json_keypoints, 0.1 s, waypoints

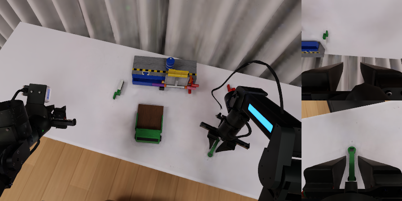R 313 -197 31, -47 14 -87, 28 96 0, 21. L 301 319 201, 71 7 -70, -10 99 0, 32. Camera 149 6 763, 38 7 -92, 20 -98 0
{"right": {"points": [368.7, -213.4, 136.0, 306.8, -216.4, 31.2, 318.3, -177.0, 31.3]}, "left": {"points": [216.1, 310.1, 285.1, 298.3, 344.5, 200.6, 303.6, 292.5, 200.7]}}

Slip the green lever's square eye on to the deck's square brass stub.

{"right": {"points": [367.5, -212.9, 131.9, 305.3, -216.5, 27.1, 317.7, -175.9, 27.0]}, "left": {"points": [216.4, 310.0, 285.3, 298.3, 344.7, 200.6, 303.7, 292.4, 200.7]}}
